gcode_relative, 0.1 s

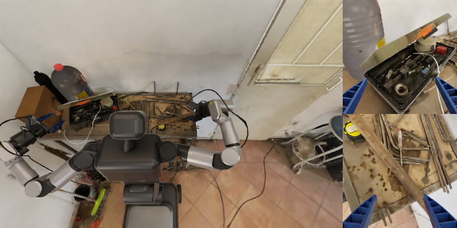R 299 -360 160, 38 42 -82, 90 -37 23, 69. L 245 516 215, 85 -46 -24, -47 -88 0, 102. Camera -267 -208 1029, 55 -1 -84, -2 -100 0

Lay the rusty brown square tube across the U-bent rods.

T1 G91 G1 X6.4 Y6.3 Z-7.6 A-2.8 B1.0 C4.5 S58.0
